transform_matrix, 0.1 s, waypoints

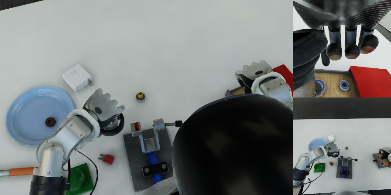R 283 -259 61, -2 -8 -100, -99 15 1, 31, tips -6 -69 136, -7 -113 134, 5 -76 88, 19 -80 85, 30 -85 75. L 293 103 74, 17 12 -98, 60 -80 1, 69, tips -10 57 138, -10 142 132, 7 79 84, 22 81 85, 36 82 77. Camera -32 94 714, 48 -14 -86, -27 -96 0
right matrix: -0.146 -0.989 -0.019 0.283 -0.986 0.147 -0.078 -0.259 0.080 0.007 -0.997 0.061; gripper: 0.031; thumb: -0.006 -0.069 0.136; index: -0.007 -0.113 0.134; middle: 0.005 -0.076 0.088; ring: 0.019 -0.080 0.085; little: 0.030 -0.085 0.075
left matrix: 0.782 0.599 0.173 0.293 0.587 -0.801 0.121 0.103 0.211 0.007 -0.978 0.074; gripper: 0.069; thumb: -0.010 0.057 0.138; index: -0.010 0.142 0.132; middle: 0.007 0.079 0.084; ring: 0.022 0.081 0.085; little: 0.036 0.082 0.077

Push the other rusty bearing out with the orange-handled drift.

right matrix: -0.154 -0.988 -0.020 0.284 -0.985 0.155 -0.079 -0.259 0.081 0.007 -0.997 0.062; gripper: 0.035
left matrix: 0.810 0.565 0.160 0.257 0.550 -0.825 0.129 0.144 0.204 -0.016 -0.979 0.081; gripper: 0.050; index: -0.010 0.141 0.132
